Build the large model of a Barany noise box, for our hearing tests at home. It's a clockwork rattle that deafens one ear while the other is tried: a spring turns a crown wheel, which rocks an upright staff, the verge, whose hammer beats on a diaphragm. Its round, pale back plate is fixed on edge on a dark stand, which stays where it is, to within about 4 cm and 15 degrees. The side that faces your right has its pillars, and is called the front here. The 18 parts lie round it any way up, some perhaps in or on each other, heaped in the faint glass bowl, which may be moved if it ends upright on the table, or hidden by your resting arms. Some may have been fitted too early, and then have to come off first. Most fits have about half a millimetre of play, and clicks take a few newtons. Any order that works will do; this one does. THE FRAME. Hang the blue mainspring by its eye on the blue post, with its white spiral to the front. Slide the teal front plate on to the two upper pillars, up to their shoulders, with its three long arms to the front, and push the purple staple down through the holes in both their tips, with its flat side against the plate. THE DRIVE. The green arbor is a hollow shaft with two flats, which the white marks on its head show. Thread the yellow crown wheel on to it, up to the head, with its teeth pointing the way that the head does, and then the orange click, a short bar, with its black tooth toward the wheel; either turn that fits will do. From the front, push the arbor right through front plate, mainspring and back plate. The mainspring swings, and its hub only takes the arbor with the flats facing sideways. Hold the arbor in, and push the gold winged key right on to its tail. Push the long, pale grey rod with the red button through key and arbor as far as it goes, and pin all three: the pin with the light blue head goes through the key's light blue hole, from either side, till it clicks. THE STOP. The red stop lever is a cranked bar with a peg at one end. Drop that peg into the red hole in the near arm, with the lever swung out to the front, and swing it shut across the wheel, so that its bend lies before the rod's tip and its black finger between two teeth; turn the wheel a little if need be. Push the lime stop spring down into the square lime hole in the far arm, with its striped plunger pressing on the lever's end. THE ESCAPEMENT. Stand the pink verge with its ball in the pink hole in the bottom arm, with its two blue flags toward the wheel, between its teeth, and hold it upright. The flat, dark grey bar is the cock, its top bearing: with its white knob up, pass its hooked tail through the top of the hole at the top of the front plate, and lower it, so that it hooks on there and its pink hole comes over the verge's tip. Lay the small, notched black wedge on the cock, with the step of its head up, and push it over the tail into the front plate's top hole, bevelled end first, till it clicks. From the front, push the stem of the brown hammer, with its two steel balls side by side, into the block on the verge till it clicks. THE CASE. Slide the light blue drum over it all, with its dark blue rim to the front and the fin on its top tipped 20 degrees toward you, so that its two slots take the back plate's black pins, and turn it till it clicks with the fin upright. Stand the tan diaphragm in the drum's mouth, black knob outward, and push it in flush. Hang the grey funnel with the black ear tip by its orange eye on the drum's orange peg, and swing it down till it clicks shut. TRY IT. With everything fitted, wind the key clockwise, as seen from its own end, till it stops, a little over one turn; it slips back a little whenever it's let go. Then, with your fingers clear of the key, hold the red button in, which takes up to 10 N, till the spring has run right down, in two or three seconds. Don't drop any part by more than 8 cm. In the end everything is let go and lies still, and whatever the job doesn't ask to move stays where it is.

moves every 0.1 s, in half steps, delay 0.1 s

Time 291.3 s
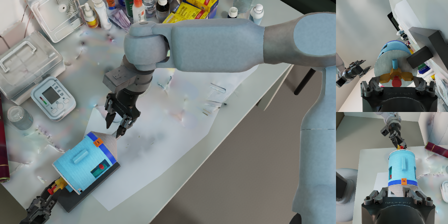C569 R463757332464586464431501573034e573666347 L422789305559488580458580542080e413741182

L501502498498502499518
L501502498498502499505
L501504498
L504504497
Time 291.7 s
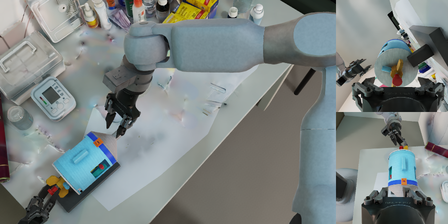C569 R463757332464586464431501573034e573666347 L422789306559488580458580542101e413741182

hold
L488502485
L477502475
L471506474
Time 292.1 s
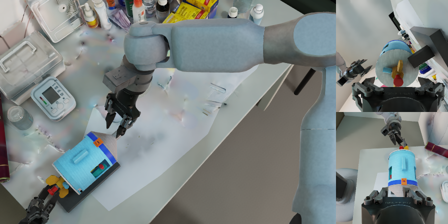C569 R463757332464586464431501573034e573666347 L420789303559488580459580543101e413741182

L475504478
L482504482
L483504485
L485502486
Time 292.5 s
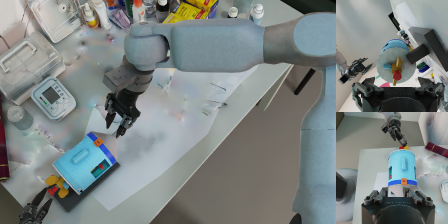C569 R463757332464586464431501573034e573666347 L417790300559488580459581543101e413740181

L487502486
L486502488
L488502489
L494502495499500502460
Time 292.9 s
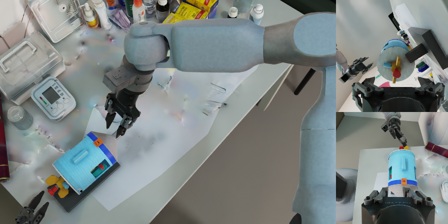C569 R463757332464586464431501573034e573666347 L415790298559488580459581543101e412740181

L498502499499500502460
L499500502500500500460
L499498502500498500460
L499500502500498500460
